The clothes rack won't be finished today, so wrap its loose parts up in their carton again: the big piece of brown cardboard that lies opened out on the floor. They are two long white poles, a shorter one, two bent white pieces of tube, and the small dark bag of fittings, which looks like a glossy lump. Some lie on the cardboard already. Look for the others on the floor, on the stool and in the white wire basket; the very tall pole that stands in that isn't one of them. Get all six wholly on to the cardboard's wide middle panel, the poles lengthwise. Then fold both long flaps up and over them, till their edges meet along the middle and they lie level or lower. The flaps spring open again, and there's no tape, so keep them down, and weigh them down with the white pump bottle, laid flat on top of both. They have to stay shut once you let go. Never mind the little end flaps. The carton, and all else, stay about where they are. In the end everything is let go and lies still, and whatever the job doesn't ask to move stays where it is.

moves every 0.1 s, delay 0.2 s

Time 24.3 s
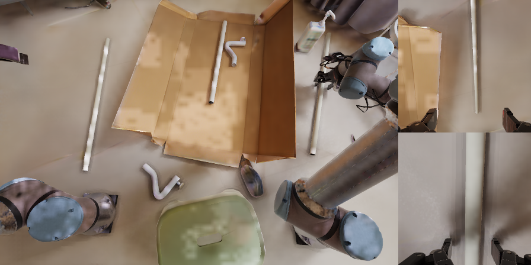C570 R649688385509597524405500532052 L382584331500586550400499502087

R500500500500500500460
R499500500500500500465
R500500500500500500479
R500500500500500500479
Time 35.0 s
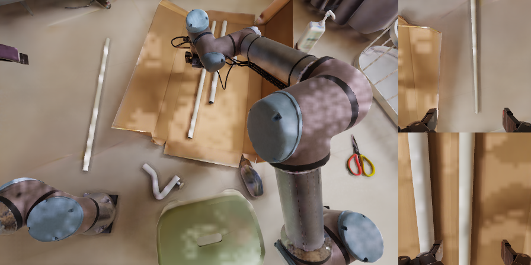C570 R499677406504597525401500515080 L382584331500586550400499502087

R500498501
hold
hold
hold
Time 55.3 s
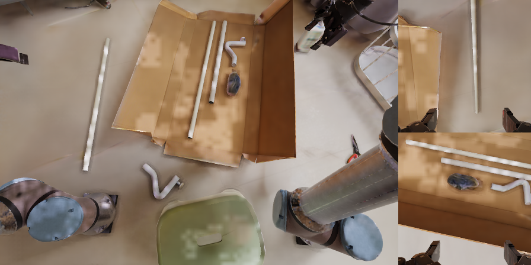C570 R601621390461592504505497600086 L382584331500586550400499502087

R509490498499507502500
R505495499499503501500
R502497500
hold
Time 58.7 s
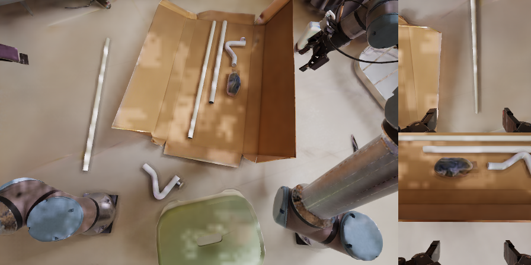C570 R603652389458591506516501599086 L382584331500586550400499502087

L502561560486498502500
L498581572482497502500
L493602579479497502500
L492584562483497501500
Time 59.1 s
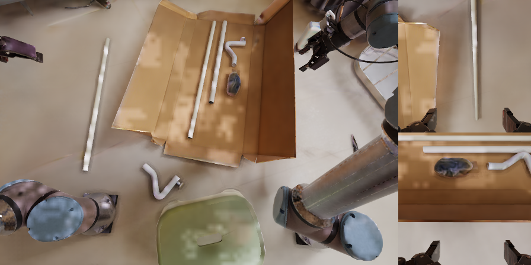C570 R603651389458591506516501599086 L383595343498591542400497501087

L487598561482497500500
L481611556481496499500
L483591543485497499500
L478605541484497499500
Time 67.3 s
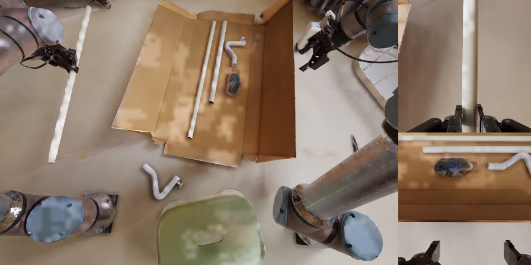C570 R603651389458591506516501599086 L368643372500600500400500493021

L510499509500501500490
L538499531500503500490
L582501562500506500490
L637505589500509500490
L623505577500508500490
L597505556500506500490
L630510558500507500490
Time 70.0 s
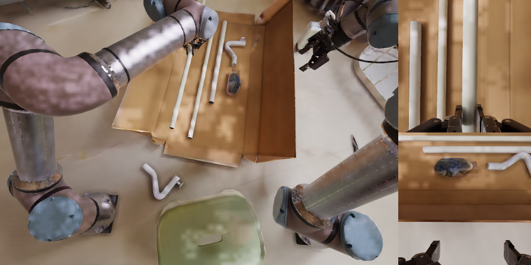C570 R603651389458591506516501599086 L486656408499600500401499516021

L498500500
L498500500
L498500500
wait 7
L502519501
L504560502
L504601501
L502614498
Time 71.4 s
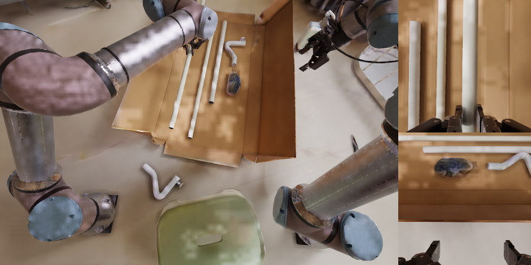C570 R603651389458591506516501599086 L486658408500600500401500516021

L501592497
L500562496
L500536497
L500519498
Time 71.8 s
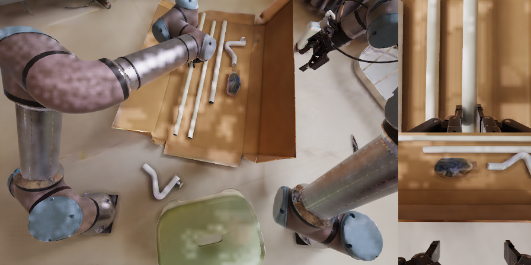C570 R603651389458591506516501599086 L487681409500600500401500516021

L500510498
L500506499
L500502499
hold
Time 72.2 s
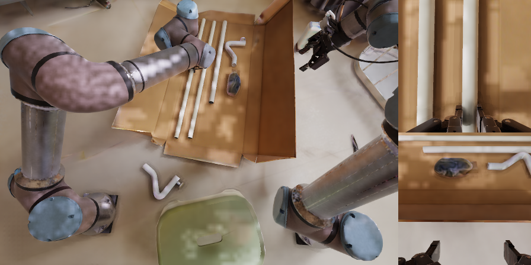C570 R603651389458591506516501599086 L487686408500600500401500516021

hold
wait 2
L500498500500500500529
L500498500500500500529
L500493500500500500529
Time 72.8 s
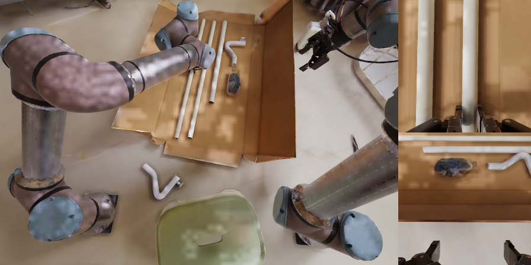C570 R603651389458591506516501599086 L487686408500600500401500516021

L500489500500500500529
L500482500500500500519
L500476500
L501474501
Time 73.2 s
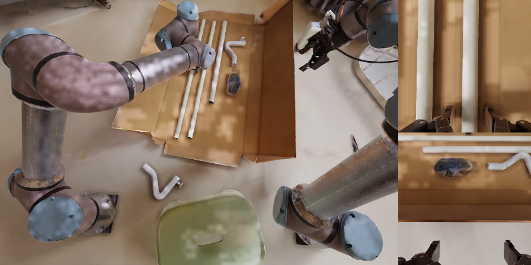C570 R603651389458591506516501599086 L486687408499600499401499516050

L501479501
L501484501
L500488501
L500491501
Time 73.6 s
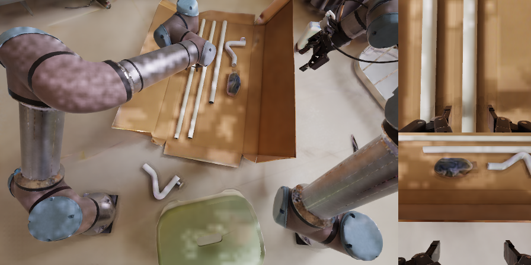C570 R603651389458591506516501599086 L487682408499600499401499516050

L500493501
L500495501
L500498501
hold
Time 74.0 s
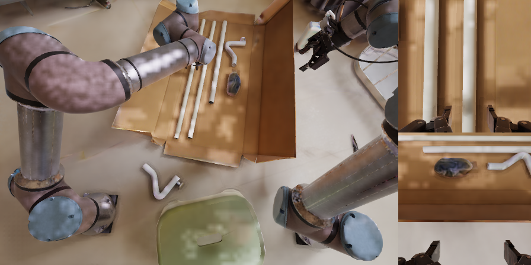C570 R603651389458591506516501599086 L487680408500600500401500516050

hold
hold
L499502500
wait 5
L502499496
L507494485499499500500
L514485468499498499500
L522474446498497498500
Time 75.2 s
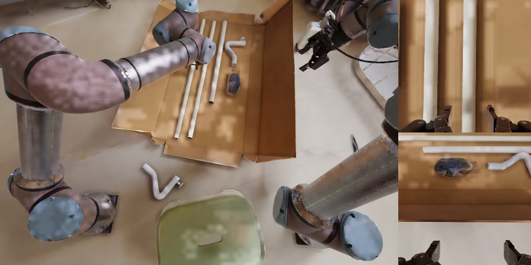C570 R603651389458591506516501599086 L486680408499600500401500516050

L528464422498496497500
L530457399497494496500
L528453377496493496500
L521462399496494497500
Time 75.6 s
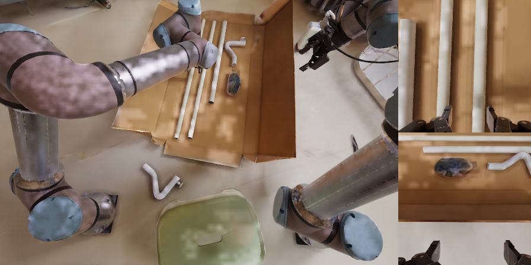C570 R603651389458591506516501599086 L492674394501600498401501513050

L514463386496494497500
L505465373495493498500
L502473396496494498500
L493474379495493498500
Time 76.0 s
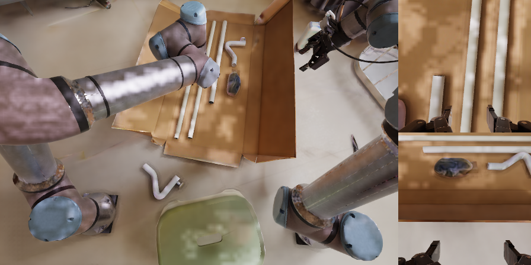C570 R603651389458591506516501599086 L496666370503600495400504508050

L481478367494493498500
L482483392495494499500
L470488379494493499500
L458494373493493500500
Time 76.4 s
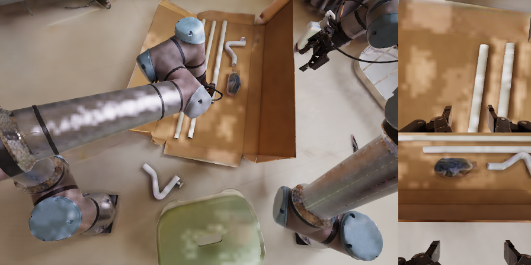C570 R603651389458591506516501599086 L495659338505599491400506502050

L463497398494494500500
L452504391493494500500
L442511391493493501500
L431519387492493502500
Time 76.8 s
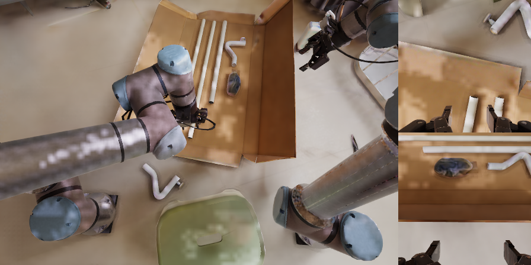C570 R603651389458591506516501599086 L487658310506599486400506496050

L443517412494494502500
L439522417494494502500
L438526425494494502500
L436530430494494502500
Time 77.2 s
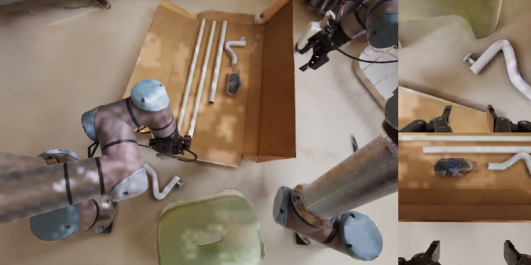C570 R603651389458591506516501599086 L472662286506598480401504490050

L439531438495495503500
L447529450496496502500
L461523464497497502500
L475515477498498501500
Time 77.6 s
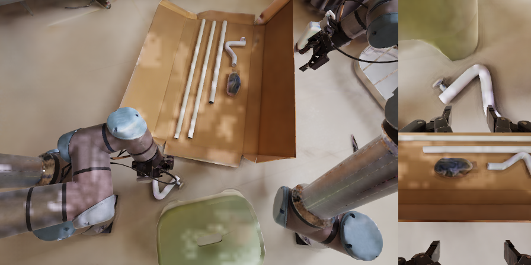C570 R603651389458591506516501599086 L458669270505597476401501485050

L486508487
L493504493
L497501496
L499500498
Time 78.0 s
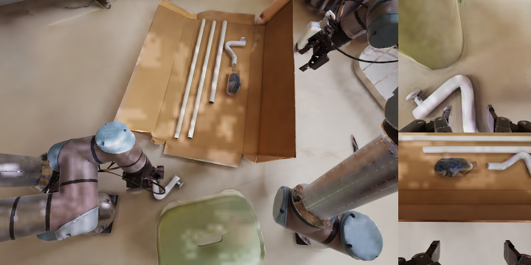C570 R603651389458591506516501599086 L452672264504597475401500484050

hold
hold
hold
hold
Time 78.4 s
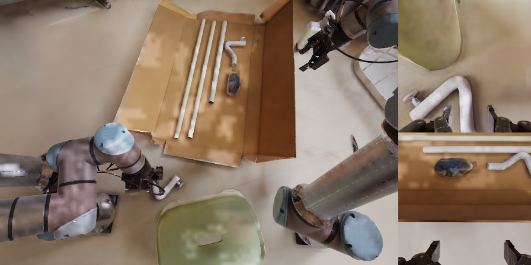C570 R603651389458591506516501599086 L451672264504597475401500484050

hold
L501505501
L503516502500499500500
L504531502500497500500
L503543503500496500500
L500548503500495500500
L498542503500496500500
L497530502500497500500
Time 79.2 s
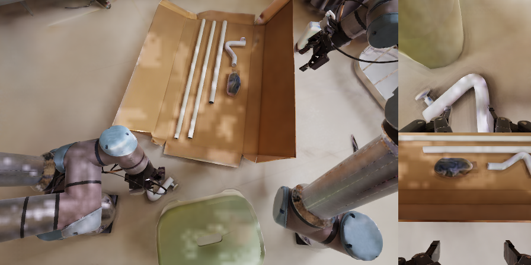C570 R603651389458591506516501599086 L453680264505597475402500482050

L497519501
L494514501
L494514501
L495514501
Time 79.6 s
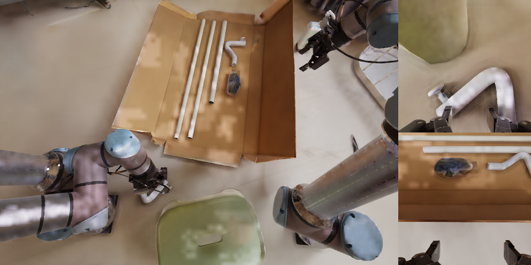C570 R603651389458591506516501599086 L453684264507597475402502480050

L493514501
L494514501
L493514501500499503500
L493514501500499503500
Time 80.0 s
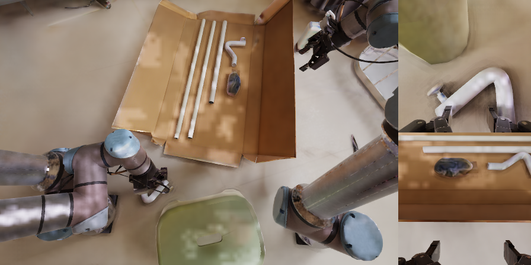C570 R603651389458591506516501599086 L454684264508596475402502480050

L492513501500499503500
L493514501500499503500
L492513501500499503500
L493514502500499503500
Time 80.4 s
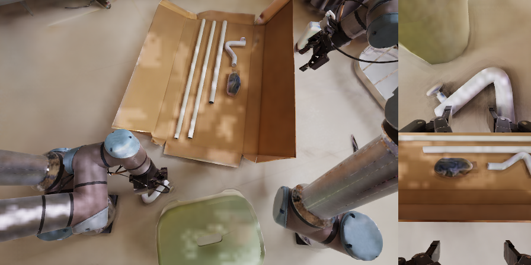C570 R603651389458591506516501599086 L454684264508596475402502480050

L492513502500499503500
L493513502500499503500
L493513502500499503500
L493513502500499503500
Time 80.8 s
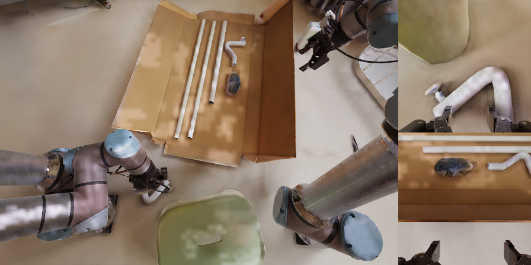C570 R603651389458591506516501599086 L454684264508596474402502479050

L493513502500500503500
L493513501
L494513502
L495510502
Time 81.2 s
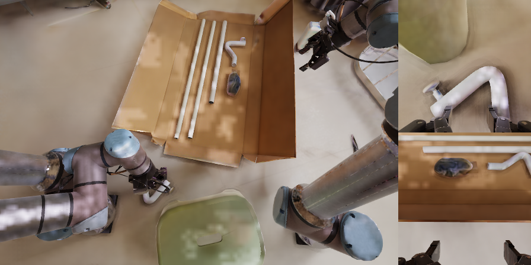C570 R603651389458591506516501599086 L453685264507596474402501479050

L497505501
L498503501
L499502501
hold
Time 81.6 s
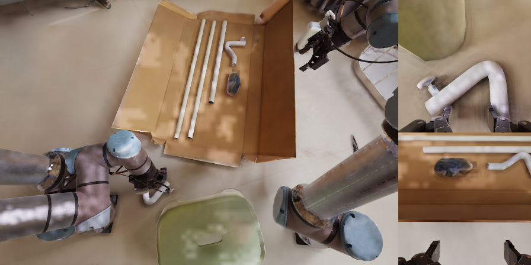C570 R603651389458591506516501599086 L452687264505596474402500479050

hold
hold
hold
hold
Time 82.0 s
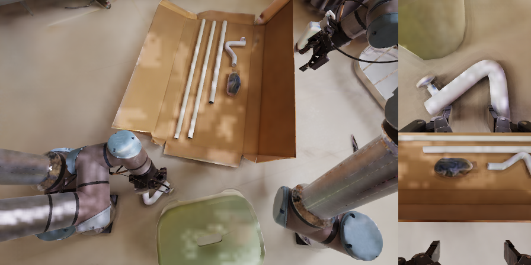C570 R603651389458591506516501599086 L452688265505597474402500479050

L500493500
L500487500
L500486500
L496485498
L492485496500501501500
L487485494
L487487494
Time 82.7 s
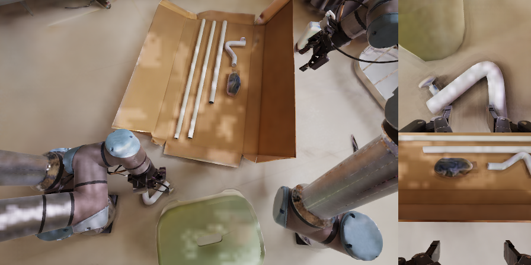C570 R603651389458591506516501599086 L451684265505596474402500479050

L487490494501502501500
L488493495
L488496495
L489497495
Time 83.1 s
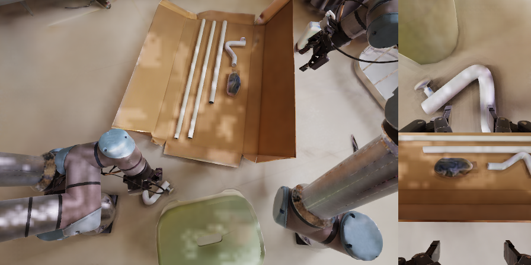C570 R603651389458591506516501599086 L448681263504597475402499480050

L490498496
L491498496500501501500
L492498496
L492499496
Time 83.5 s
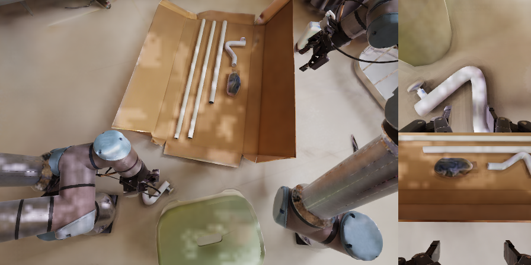C570 R603651389458591506516501599086 L445681262504597475402499481050

L493499497
L494499497
L494499497500501501500
L495499498
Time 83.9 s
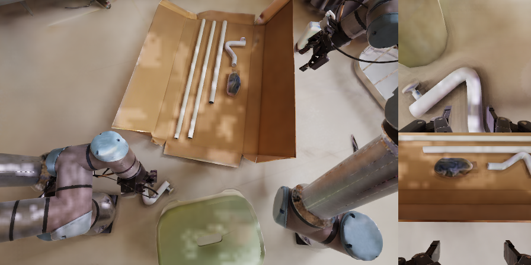C570 R603651389458591506516501599086 L444681262503597475402498482050

L495499498
L495499498
L496499498
L496499498
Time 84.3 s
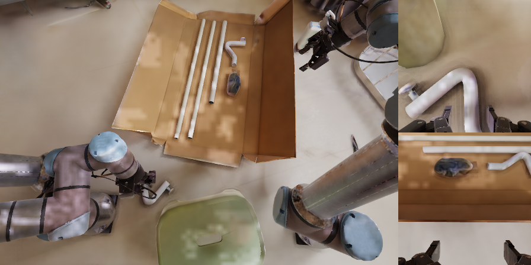C570 R603651389458591506516501599086 L443680261502597475402498482050

L496499498
L496499498
L496499498500501500500
L496500498
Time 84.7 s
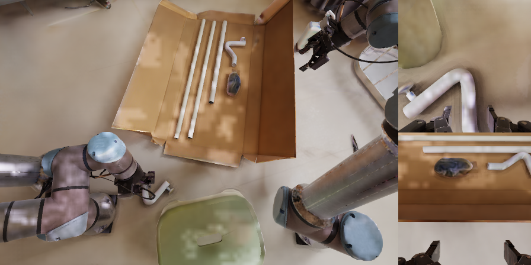C570 R603651389458591506516501599086 L442680261502597475402498482050

L496500498
L496500498
L497500498
L498500499
